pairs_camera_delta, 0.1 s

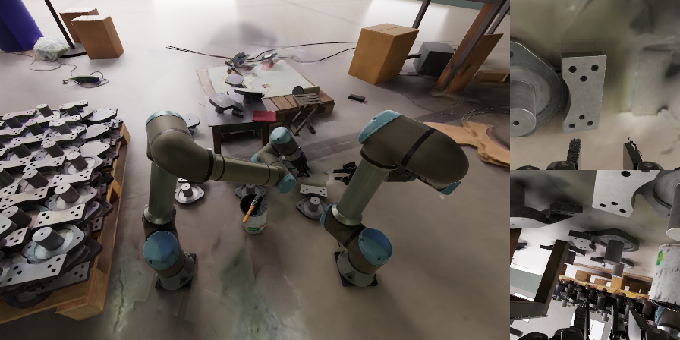R 402 24 1048, -95 4 30, -12 85 -50, 36. L 259 11 1058, 52 47 71, 12 -86 49, 35. Camera 954, 0 -71 -71

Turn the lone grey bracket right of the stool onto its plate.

R: position x=+6 y=-4 z=-5 rotation rx=+0.0 ry=+0.1 rz=+0.1 grip=+6 | L: position x=-5 y=-4 z=-6 rotation rx=+0.0 ry=-0.1 rz=+0.0 grip=+7
